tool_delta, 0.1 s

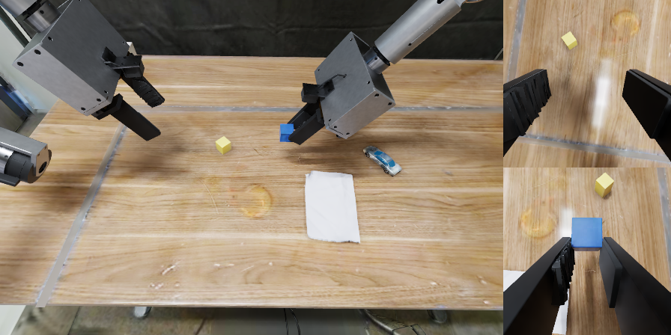R 92 329 327, -51 86 4, 2 -4 100, 24. L -168 278 312, 42 91 5, 13 0 -99, 72. Base. Head 0 54. Camera 437, 1 81 59, 100 -1 0

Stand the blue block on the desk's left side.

R541459527501501502497 L500500500 B500500500 E500499
